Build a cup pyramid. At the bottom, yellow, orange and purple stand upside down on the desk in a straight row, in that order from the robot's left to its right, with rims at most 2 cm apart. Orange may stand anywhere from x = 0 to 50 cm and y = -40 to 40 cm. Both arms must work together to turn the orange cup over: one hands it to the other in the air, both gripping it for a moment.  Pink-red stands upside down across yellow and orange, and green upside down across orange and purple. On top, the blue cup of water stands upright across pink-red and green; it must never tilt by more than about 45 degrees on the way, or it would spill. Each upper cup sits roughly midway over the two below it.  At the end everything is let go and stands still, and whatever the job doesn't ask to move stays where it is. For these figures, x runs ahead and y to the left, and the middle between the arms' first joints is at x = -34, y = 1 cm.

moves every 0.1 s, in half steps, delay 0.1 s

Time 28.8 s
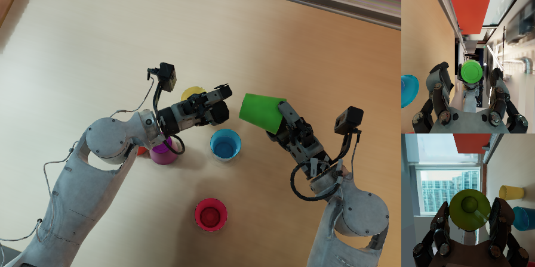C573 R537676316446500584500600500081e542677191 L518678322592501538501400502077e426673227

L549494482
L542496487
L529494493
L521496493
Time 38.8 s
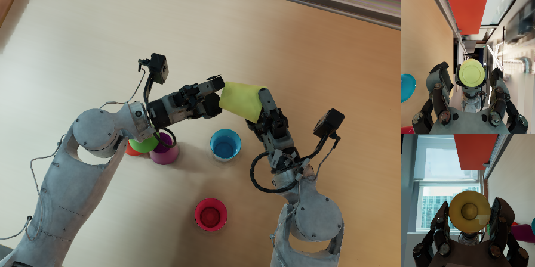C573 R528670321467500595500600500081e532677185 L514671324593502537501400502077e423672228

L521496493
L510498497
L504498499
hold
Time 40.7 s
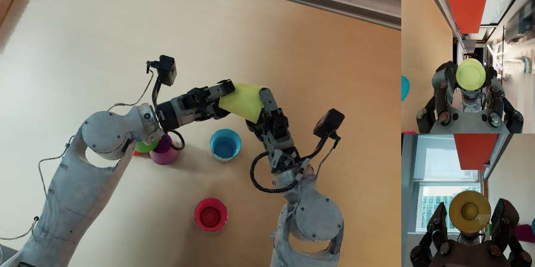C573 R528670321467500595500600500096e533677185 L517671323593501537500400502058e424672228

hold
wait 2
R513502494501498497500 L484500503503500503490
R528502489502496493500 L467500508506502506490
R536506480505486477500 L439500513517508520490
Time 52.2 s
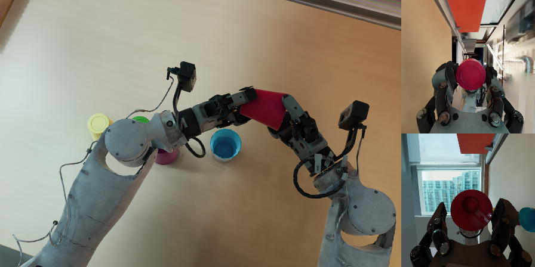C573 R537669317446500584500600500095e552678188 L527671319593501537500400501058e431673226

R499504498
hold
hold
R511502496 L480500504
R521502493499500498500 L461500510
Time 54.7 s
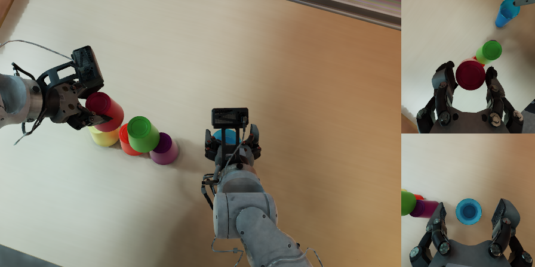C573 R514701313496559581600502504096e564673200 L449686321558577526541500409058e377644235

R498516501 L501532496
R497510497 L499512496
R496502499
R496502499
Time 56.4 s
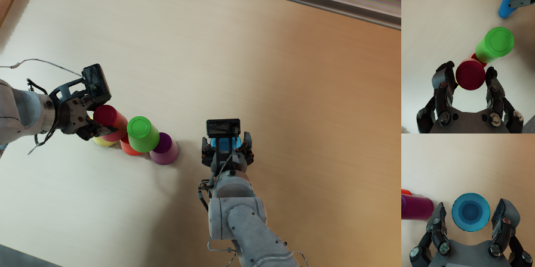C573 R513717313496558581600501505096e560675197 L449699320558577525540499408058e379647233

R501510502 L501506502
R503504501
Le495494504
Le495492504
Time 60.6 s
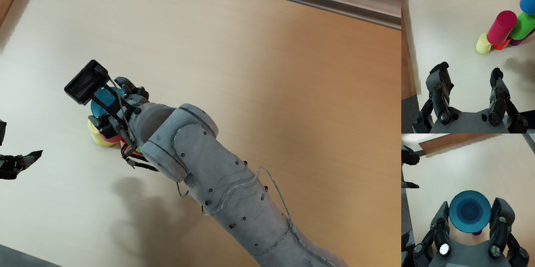C573 R452671317436559549561500579082e545653232 L409686302534568565586505449077e379641183

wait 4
R501506502
R501512502
R502524499
R501534497
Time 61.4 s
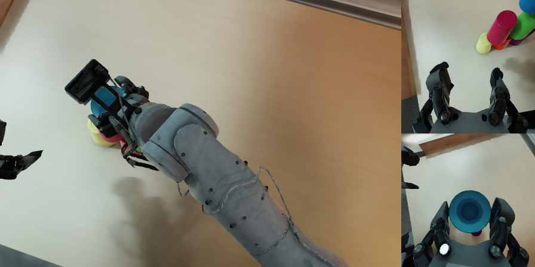C573 R452671317436558550561500579082e545654232 L409686302534568565586505449077e379641183

R501536497
R501532497
R502522499e509498501
R502516499e509496503
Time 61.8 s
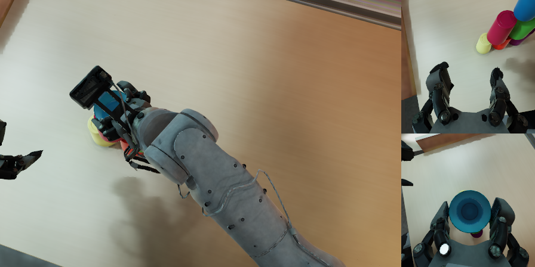C573 R452677317435558549561500579082e546655231 L409686302534568565586505449077e379641183

R503508501
R500504500
R500504500
hold
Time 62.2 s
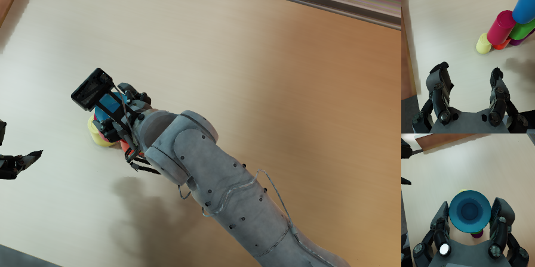C573 R453678317436558550561500579082e547654231 L409686302534568565586505449077e379641183

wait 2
R500502500500498500522
R500502500500498500522
R502502499500500500519
hold
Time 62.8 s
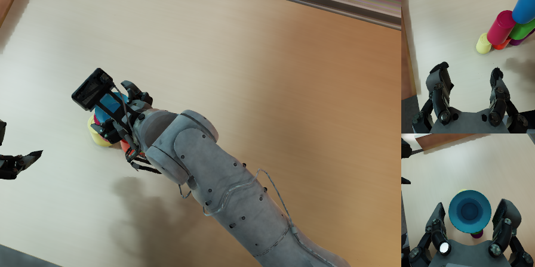C573 R453678317436558549561500579102e547654231 L409686302534568565586505449077e379641183

hold
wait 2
R508496493
R519492486
R537484471
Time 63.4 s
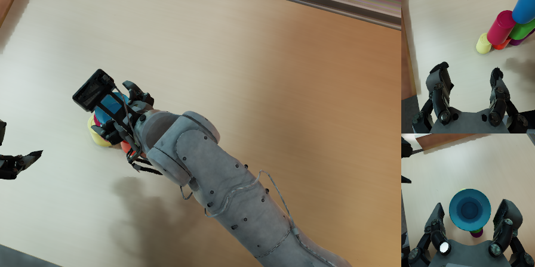C573 R454677315436558549561500580102e550655230 L409686302534568565586505449077e379641183

R553478462
R567474453
R576476448
R580478449
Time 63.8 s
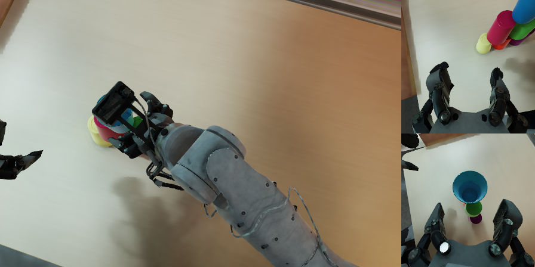C573 R465673308436559549561500580102e559659225 L409686302534568565586505449077e379641183

R581480451
R571484459
R561488466
R543492476
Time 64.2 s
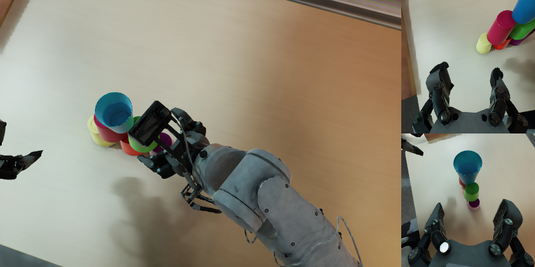C573 R481670298435558549561500580102e572662217 L409686302534568565586505449077e379641183

R531496484e515508476
R516498491e502508487
R506498498
hold
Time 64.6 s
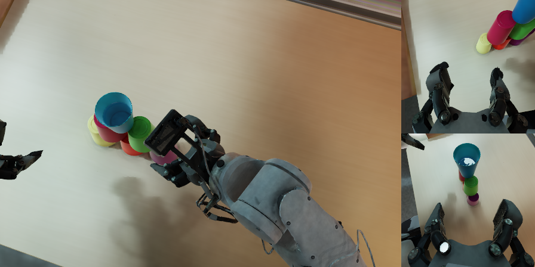C573 R484669296435558549561500579102e575663213 L409686302534568565586505449077e379641183

hold
hold
hold
hold
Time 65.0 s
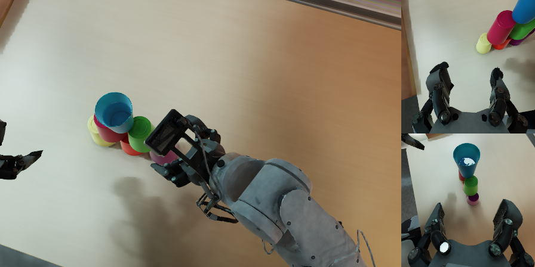C573 R485669296435558549561500579102e575663213 L409686302534568565586505449077e379641183

hold
hold
hold
hold
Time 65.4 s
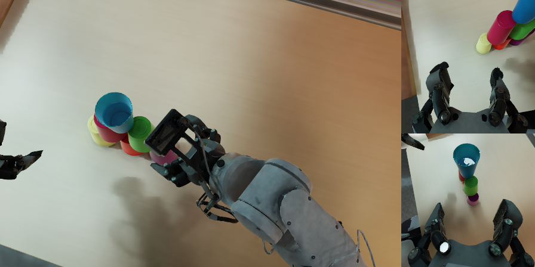C573 R484669296435558549561500579102e575663213 L409686302534568565586505449077e379641183

hold
hold
hold
hold
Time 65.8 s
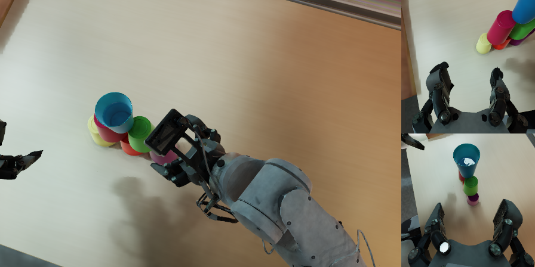C573 R484669296435558549561500579102e575663213 L409686302534568565586505449077e379641183

done
